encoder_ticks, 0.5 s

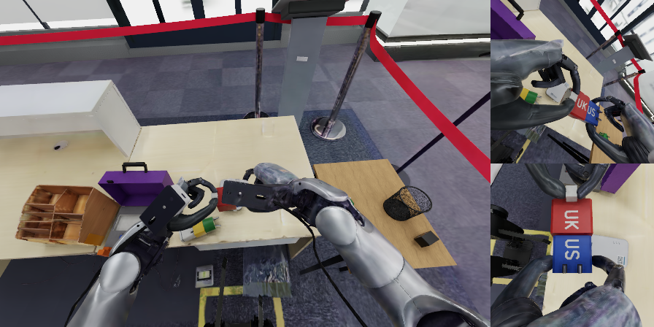R joints -34 -9 37 -89 23 31 21, 427 -30 223, -4 52 -86, 99 14 4, 44, tips 72 91 130, 62 147 131, 38 110 68, 21 117 74, -1 120 70. L joints -13 -1 -23 -91 -15 -7 4, 413 44 251, 14 -95 -26, -99 -14 -4, 11, tips 54 -119 125, 41 -137 133, 17 -116 74, -1 -125 83, -22 -128 77. Camera 227 -33 638, 58 1 -82, -3 -100 -3
1667,1943,2474,1038,2314,2395,2290,44,72,91,130,62,147,131,38,110,68,21,117,74,-1,120,70,1900,2039,1781,1012,1882,1965,2090,11,54,-119,125,41,-137,133,17,-116,74,-1,-125,83,-22,-128,77

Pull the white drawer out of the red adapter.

1667,1943,2474,1039,2314,2396,2290,30,72,90,131,62,146,131,38,110,68,21,117,74,-1,120,70,1909,2079,1779,990,1913,1970,2090,2,54,-118,125,41,-137,133,17,-116,74,-1,-125,83,-22,-128,77
